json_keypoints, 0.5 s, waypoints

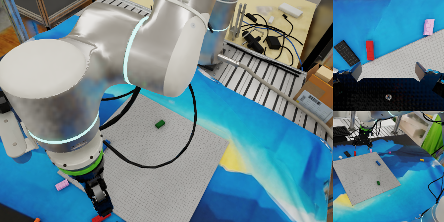R 718 2 64, 0 0 -100, -46 -89 -1, 94. Camera 845 200 689, -57 -22 -79, -48 87 10
{"arm": {"points": [717.6, 1.1, 184.1, 743.9, 52.3, 64.4, 692.0, -48.9, 63.7]}}

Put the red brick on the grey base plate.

{"arm": {"points": [727.0, 11.8, 179.7, 743.7, 43.7, 59.9, 711.3, -19.2, 59.6]}}
